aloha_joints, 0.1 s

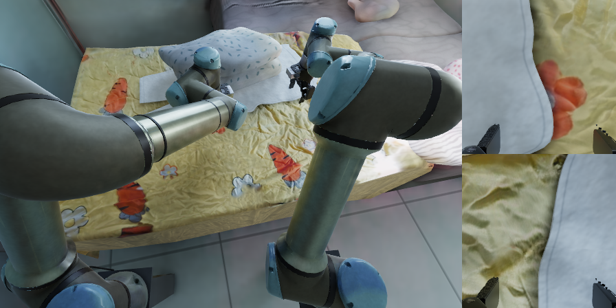R joints 74 -50 78 -118 -91 56, 725 -376 35, 0 0 -100, 95 31 0, 87. L joints 53 -58 93 -125 -90 -145, 592 18 34, 0 1 -100, -95 -31 0, 87. Camera 75 4 751, 45 -7 -89, -8 -100 4
[0.917, -1.019, 1.625, -2.182, -1.563, -2.528, 0.99, 1.284, -0.869, 1.356, -2.060, -1.581, 0.983, 1.00]

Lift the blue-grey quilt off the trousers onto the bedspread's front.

[0.917, -1.026, 1.623, -2.176, -1.564, -2.526, 1.00, 1.283, -0.873, 1.353, -2.053, -1.579, 0.983, 1.00]
